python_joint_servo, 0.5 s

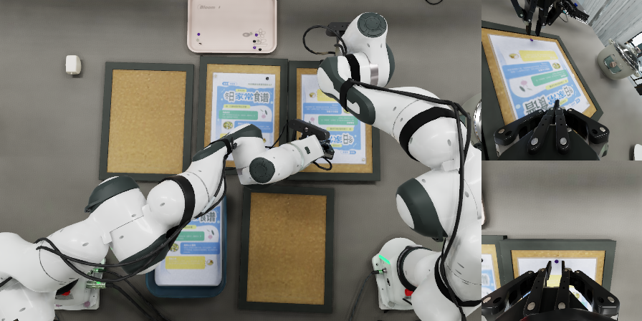R joints 35 35 -18 -106 14 138 11, 606 -316 64, 0 -1 -100, -1 -100 1, 26. L joints -62 63 -1 -76 13 184 -56, 374 -282 60, 30 -65 -70, -44 -75 50, 0. Camera 209 -1 1267, 9 0 -100, 0 -100 0
right.servo_j([0.611, 0.604, -0.314, -1.844, 0.248, 2.411, 0.191])
right.gripper.move(0.026)
left.servo_j([-1.086, 1.094, -0.022, -1.334, 0.232, 3.218, -0.971])
left.gripper.move(0.000)

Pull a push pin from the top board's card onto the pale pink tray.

right.servo_j([0.606, 0.635, -0.303, -1.839, 0.258, 2.436, 0.187])
left.servo_j([-1.086, 1.101, -0.025, -1.340, 0.231, 3.220, -0.971])
